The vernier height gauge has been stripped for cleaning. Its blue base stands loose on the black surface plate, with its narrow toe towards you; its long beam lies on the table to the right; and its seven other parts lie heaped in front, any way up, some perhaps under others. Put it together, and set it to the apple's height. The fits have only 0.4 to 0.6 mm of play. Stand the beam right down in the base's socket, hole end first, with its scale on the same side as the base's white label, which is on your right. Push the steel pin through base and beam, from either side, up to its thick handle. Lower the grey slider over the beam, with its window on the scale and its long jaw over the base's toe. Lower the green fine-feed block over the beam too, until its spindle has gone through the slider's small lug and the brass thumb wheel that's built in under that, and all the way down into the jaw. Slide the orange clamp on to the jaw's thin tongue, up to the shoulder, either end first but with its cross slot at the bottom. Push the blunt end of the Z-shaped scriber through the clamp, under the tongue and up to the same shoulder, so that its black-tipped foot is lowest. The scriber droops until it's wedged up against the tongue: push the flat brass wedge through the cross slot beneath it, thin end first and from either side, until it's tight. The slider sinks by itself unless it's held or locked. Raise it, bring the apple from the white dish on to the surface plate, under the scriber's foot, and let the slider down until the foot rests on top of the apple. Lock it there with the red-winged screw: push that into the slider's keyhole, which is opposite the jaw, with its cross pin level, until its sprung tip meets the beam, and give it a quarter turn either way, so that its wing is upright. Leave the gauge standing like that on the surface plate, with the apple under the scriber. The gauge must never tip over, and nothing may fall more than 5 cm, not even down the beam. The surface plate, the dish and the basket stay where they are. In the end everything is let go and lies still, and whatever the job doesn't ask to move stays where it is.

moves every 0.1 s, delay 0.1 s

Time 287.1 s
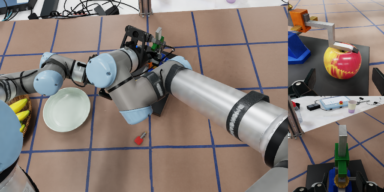C565 R499652369538563567587500451047 L476680346591540490489500401089

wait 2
L499500502
L499500509500501500500
L498499519500503500500
L498499531500504500500
L498499543500506500500
L498498552499508500500
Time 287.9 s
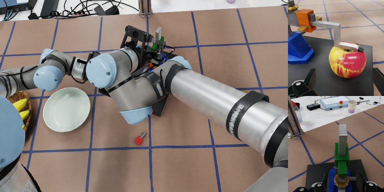C565 R499652369538563567587500451047 L475680350591540488487500401089

L498497559499509499500
L499496562499510499500
L500494563499511498500
L502493561499512498500
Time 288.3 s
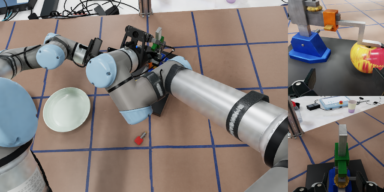C565 R499652369538563567587500451047 L474679363590540481480499402089

L503492557499512498500
L504492551499512497500
L505492543499512497500
L506492536499511497500
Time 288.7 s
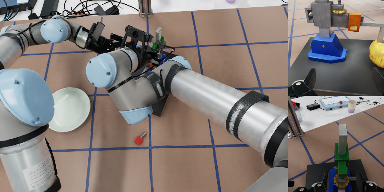C565 R499652369538563567587500451047 L475677378588538472470499404089

L507493528499510497500
L507493521499509497500
L506495515499507498500
L504496509499505498500
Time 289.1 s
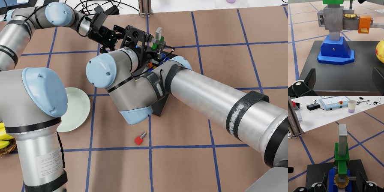C565 R499652369538563567587500451047 L476675385586536465462500407089

L503498505499503499500
L502500503
hold
hold
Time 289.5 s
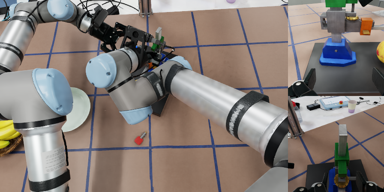C565 R499652369538563567587500451047 L476674387586535462459499409089

hold
hold
hold
L517504498500503499500
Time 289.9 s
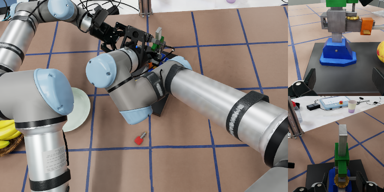C565 R499652369538563567587500451047 L477674387586535461459499409089

L550510492499509497500
L566513487499511496500
L559511488499510496500
L542508491499507497500
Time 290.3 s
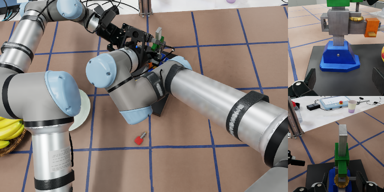C565 R499652369538563567587500451047 L485676386584533457454499411089

L524504495499504498500
L512502497
L506500499
L503500500
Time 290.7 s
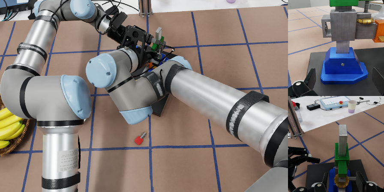C565 R499652369538563567587500451047 L493678385582531452450500413089

hold
hold
hold
hold
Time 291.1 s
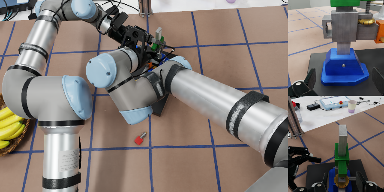C565 R499652369538563567587500451047 L494678385582531452450500413089

hold
R496504493497500502500
R488513474491499509500
R477523445482499517500
R470532415473501524500
R469534398469503526500
R474529403471504523500
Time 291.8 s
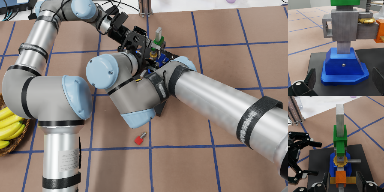C565 R494656359529575559587504451047 L494678385582530452450500413089

R482520427479503516500
R490512452487502509500
R495507473493501505500
R498504486496501502500
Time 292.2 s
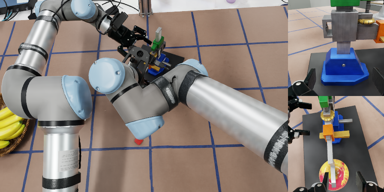C565 R489661339518589542585508448047 L494678385582531452450500413089

R500503493
R500502496
R500502498
hold
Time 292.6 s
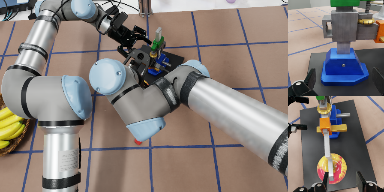C565 R489662337517590540584508447047 L494678385582531452450500413089

hold
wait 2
R498510490497501502500
R492532461489503507500
R486558421478507513500
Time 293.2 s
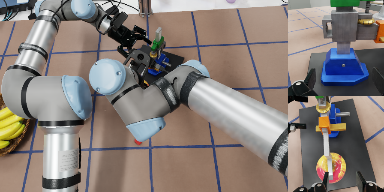C565 R489662336517590539584507447047 L494678385582531452450500413089

R483575383468512518500
R485562398473510516500
R487558390471513515500
R490544408476511512500
